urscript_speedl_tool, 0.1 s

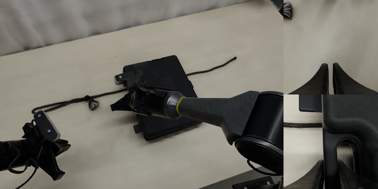R -28 612 301, -16 88 44, 95 2 32, 14. L -213 543 126, 38 87 32, 66 -1 -75, 6. Camera 656, 0 89 47, 100 0 0

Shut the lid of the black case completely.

speedl(in_tool([0.000, 0.000, 0.000, -0.01, 0.04, 0.01]), a=5) # right
rq_move(186) # right
speedl(in_tool([0.000, 0.000, 0.000, 0.00, 0.00, 0.00]), a=5) # left
rq_move(241) # left
